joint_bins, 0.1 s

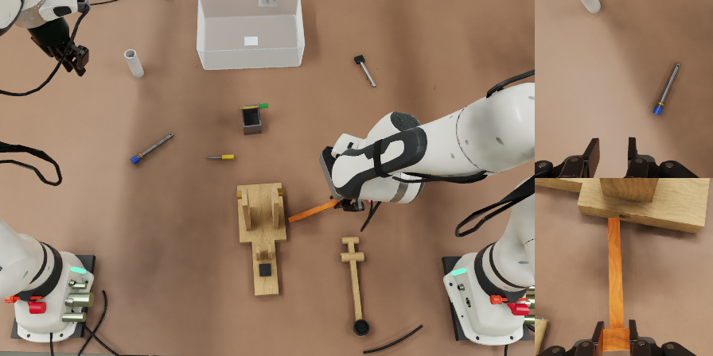R joints 92 4 -29 -157 65 166 -105, 200 -186 66, -8 29 -95, 96 28 0, 26. L joints -41 -25 25 -136 12 114 5, 426 446 332, 0 -1 -100, -42 -91 1, 30. Camera -239 -15 1154, 42 1 -91, 0 -100 -1

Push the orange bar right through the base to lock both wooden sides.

129 128 128 128 121 130 137 0 128 128 128 128 128 128 128 85
